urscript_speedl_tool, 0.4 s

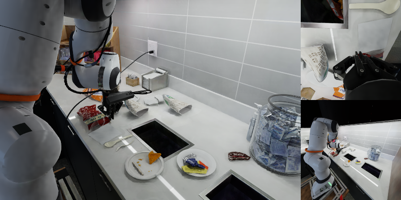R -203 528 870, -8 99 10, -80 -1 -60, 12. Camera 574, 0 44 90, 100 0 0

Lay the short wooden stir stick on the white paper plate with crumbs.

speedl(in_tool([-0.011, -0.002, 0.007, -0.01, 0.00, 0.00]), a=5)
rq_move(217)
